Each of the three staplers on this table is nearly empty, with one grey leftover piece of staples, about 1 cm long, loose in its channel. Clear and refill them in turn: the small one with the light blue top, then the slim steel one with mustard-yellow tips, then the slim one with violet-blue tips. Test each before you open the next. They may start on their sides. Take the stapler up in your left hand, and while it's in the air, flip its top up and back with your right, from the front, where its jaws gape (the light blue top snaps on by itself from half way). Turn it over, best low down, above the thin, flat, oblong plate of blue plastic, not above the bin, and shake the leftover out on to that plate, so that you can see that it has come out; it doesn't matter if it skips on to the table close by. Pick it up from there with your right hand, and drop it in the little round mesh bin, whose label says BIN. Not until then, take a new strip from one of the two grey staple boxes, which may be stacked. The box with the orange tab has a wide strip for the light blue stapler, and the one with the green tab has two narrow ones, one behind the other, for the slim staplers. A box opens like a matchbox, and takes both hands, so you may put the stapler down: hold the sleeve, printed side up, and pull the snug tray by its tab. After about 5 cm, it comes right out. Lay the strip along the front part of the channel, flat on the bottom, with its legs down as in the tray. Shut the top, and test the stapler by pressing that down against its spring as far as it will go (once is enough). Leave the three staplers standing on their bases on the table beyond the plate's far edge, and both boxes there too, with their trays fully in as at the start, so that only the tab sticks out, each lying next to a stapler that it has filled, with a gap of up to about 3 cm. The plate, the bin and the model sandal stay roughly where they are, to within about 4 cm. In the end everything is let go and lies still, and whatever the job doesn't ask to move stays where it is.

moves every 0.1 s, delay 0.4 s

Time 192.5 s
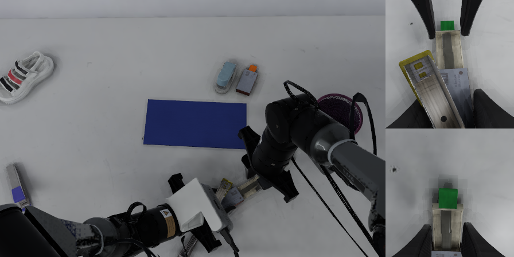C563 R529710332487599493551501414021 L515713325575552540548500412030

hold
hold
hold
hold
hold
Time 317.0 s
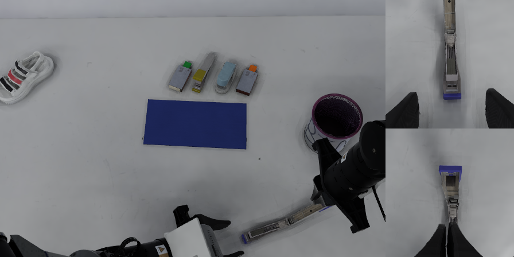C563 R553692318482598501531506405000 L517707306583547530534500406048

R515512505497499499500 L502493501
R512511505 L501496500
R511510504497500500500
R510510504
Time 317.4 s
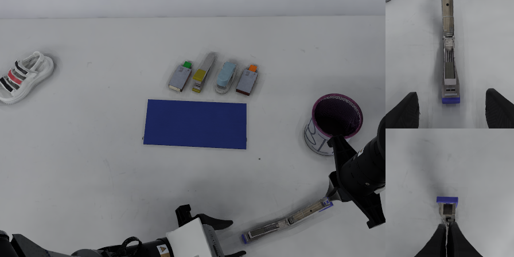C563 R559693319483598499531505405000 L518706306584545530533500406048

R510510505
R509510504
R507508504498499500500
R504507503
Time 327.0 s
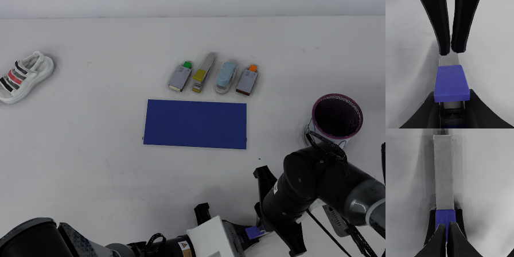C563 R530702309482598492532499405000 L526714309584545530534500406018

R504469501501500500519 L490471521501494499490
R504482500 L486473533501490498490
R504493500 L483478540501488498490
R503496501 L486484531500491498490
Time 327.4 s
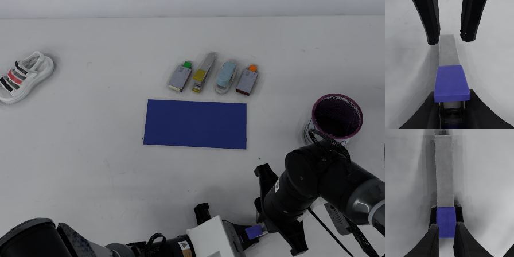C563 R530699310482598493533499406018 L526713309583546530534500406018

R502496502 L486484531501491498490
R502496502 L484483533501490498490
R502497502 L482480539501488498490
R502498501 L486482531501491498490
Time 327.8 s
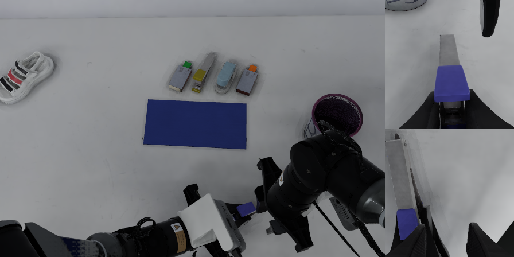C563 R530693310482598493533499406029 L522706318580546538543500410018

L485482531501490498490
L484481534501490498490
L481479539501488498490
L484481532501490498490
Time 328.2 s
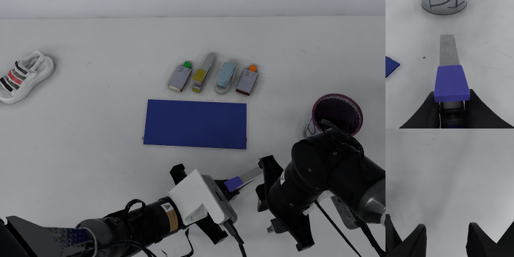C563 R531693310482598493533499405029 L517703329576546547552500415018

L484481531501490498490
L483480534502489497490
L479477540502487497490
L483480532502490497490
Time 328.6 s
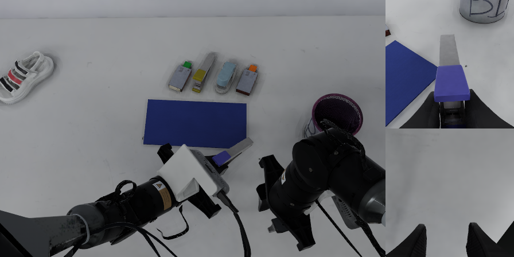C563 R531692310482598494532500405029 L512700339571545554561501421018

L483480531501490498490
L482479533501489498490
L479477538501488498490
L483480531502490498490
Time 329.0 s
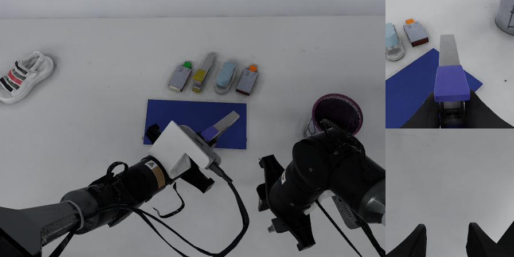C563 R531692310482598494532500405029 L507696349565544562569501428018

L482481530502490498490
L481481533502489498490
L478479538502488499490
L482481530502491499490
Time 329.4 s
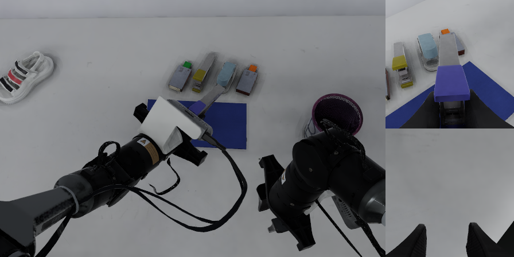C563 R531692310482598494532500405029 L502692360558544569576501436018

L482484530502491499490
L480486533502491499490
L477486539503489499490
L478499535503491498490
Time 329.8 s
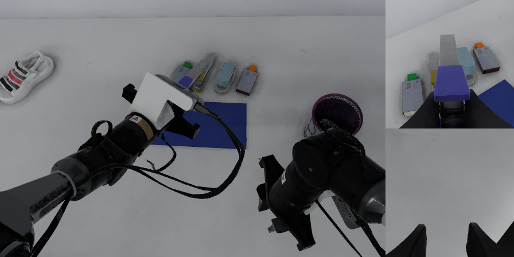C563 R531692310482598494533500405029 L496688370550543575583501445018

L482512530503494498490
L485521525504496498490
L491510518504498497490
L493508514504499498490
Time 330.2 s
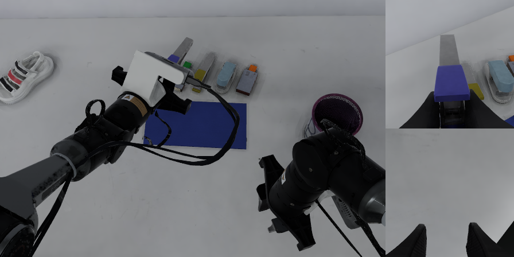C563 R531692310482598494533500405029 L491688381542543580588501453018

L495508512504500498490
L495511512504500499490
L496507510504500499490
L497502508504500499490
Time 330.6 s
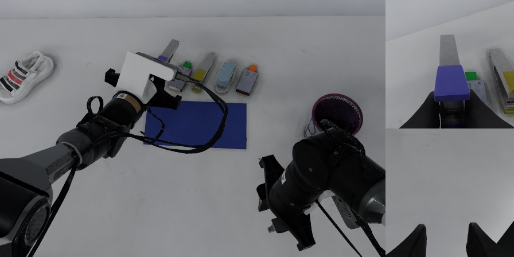C563 R531692310482598494533500405029 L486700387537545581591500458018

L499497506504500498490
L500494506504501498490
L500489505504501499490
L500488505504500499490
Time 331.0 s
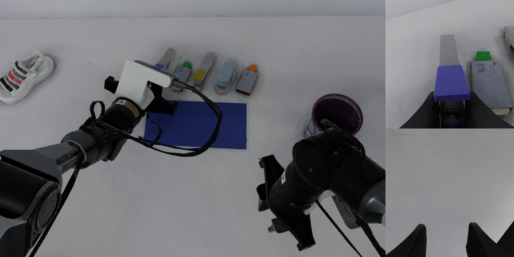C563 R531692310482598494533500405029 L484710388537546581591500459018

L500490505504500499490
L500492505504500499490
L499495504503500499490
L499497503
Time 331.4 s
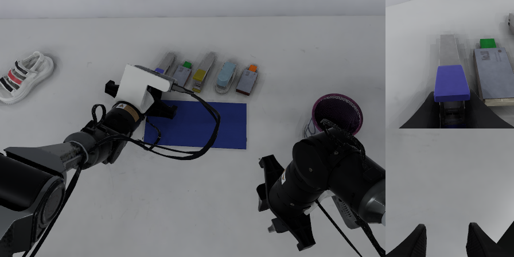C563 R531692310482598494533500405029 L483713389537547580591500458018

L498500502
L498500501
L497499501
L497499500
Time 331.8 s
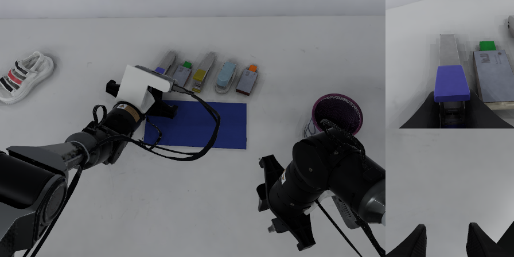C563 R531692310482598494533500405029 L484713389538545581591500458018

L497499500
L497499500
L497500500
L497500500
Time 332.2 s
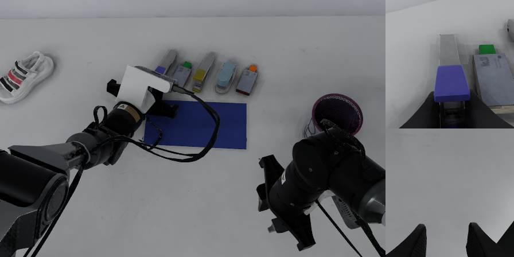C563 R531692310482598494533500405029 L484713390538543582591499458018

L497500500
L497500500
L497500500
L497500500
L498500499
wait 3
L500500499499500500514
L500500499499500500510
L500499500500500500506
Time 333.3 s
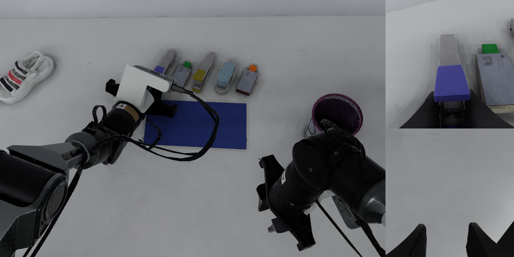C563 R531692310482598494533500405029 L484713390538543582591500458018

L503497500
L503497500
L503497500
L502498500
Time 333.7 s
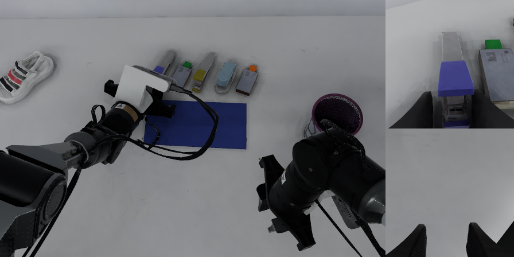C563 R531692310482598494533500405029 L483714390537545581591500458027

L502498500
L498489491
L494481483
L490470476
L489461474501500499500
L489453471
L487450470
L491467480
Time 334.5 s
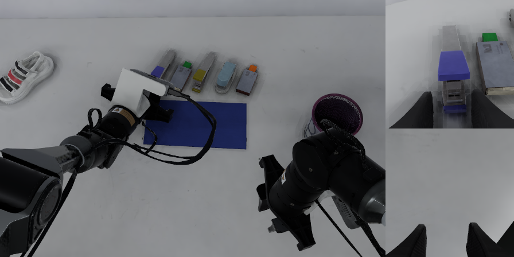C563 R531692310482598494533500405029 L481712386537546581591500458027

L495485491
L498500498
L498505500
L499504501
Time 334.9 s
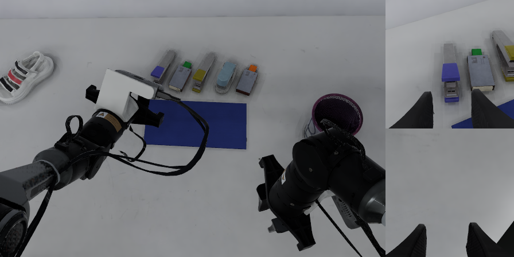C563 R531692310482598494533500405029 L478696377537544582591500459027

L499502502
L500502501
L500502501
hold
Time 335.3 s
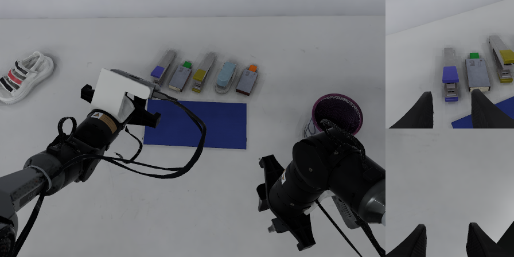C563 R531692310482598494533500405029 L477694375537544581591500459027

hold
hold
hold
hold
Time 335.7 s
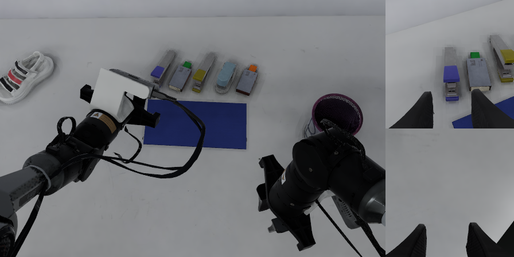C563 R531692310482598494533500405029 L477694375537545581591499459027

hold
hold
hold
hold
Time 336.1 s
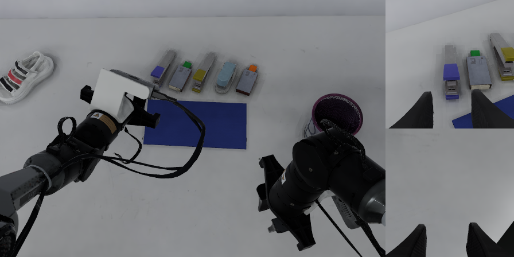C563 R531692310482598494533500405029 L476694375537545581591499459027

hold
hold
hold
hold
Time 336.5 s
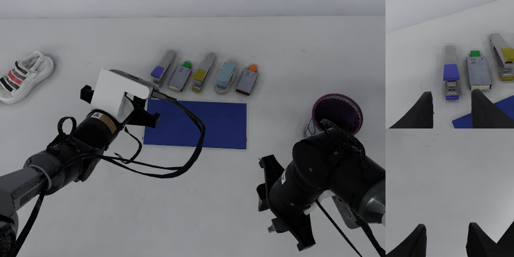C563 R531692310482598494533500405029 L477694375537545581591499459027

hold
hold
hold
hold
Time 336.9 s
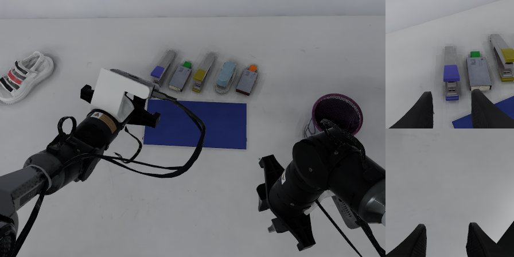C563 R531692310482598494533500405029 L477694375537545581591499459027

hold
hold
hold
hold
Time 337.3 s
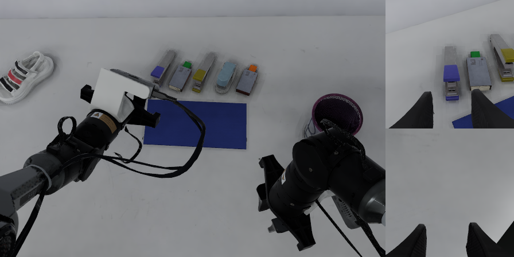C563 R531692310482598494533500405029 L477694375537545581591499459027

done
